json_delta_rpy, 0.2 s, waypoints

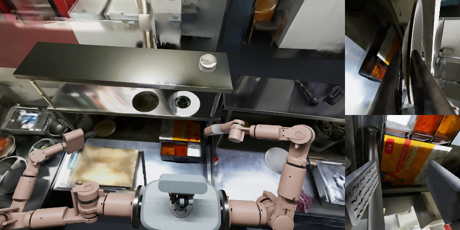R 493 -177 369, 31 32 -90, -25 94 25, 50. L 422 541 440, 69 -62 -38, 27 -26 93, 7. Camera -116 21 1449, 57 4 -82, 6 -100 -1

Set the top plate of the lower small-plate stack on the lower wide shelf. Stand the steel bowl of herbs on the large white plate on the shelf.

{"right": {"position": {"x": -9.9, "y": -26.5, "z": -41.0}, "rotation": {"roll": -5.0, "pitch": 1.5, "yaw": 13.0}, "grip": 0.69}, "left": {"position": {"x": 20.3, "y": -11.4, "z": 48.8}, "rotation": {"roll": -1.2, "pitch": -1.9, "yaw": 0.3}, "grip": 0.00}}
